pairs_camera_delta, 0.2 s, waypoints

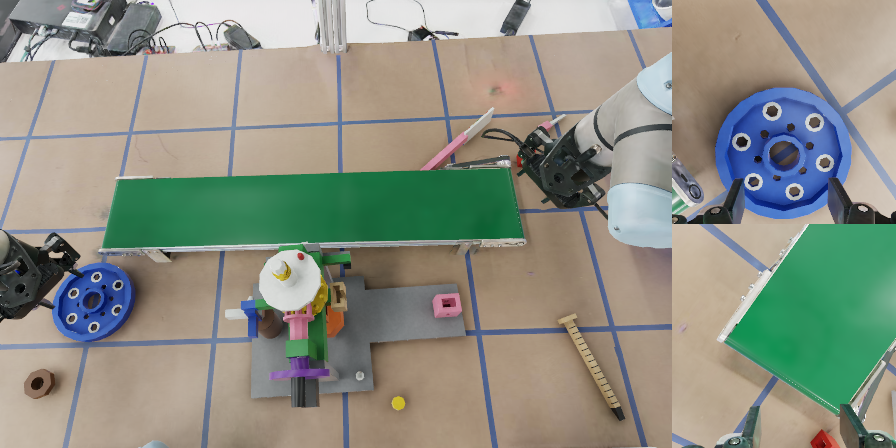R 339 -67 734, -5 24 97, -62 -77 16, 56. L -466 109 738, 5 40 91, -57 76 -30, 61. Camera 807, -5 -40 -91

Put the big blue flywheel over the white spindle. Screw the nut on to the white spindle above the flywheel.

R: position x=+78 y=-54 z=+58 rotation rx=-5.5 ry=+6.3 rz=+8.4 grip=+1 | L: position x=-3 y=-1 z=+4 rotation rx=-0.3 ry=-0.3 rz=+0.0 grip=-1
